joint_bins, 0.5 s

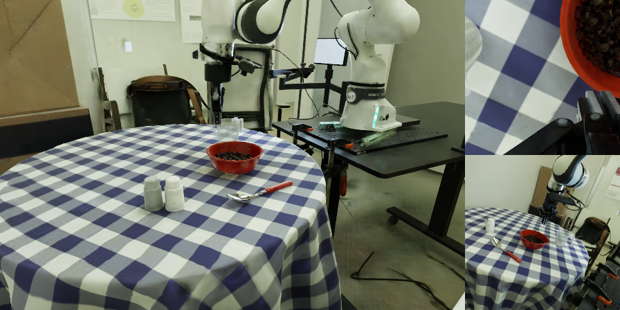R joints 12 19 -14 -128 7 148 20, 554 -16 125, 2 1 -100, 44 90 2, 7. Camera 851 763 347, -38 -85 -37, -91 41 0

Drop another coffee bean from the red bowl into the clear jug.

114 116 121 108 126 136 97 0
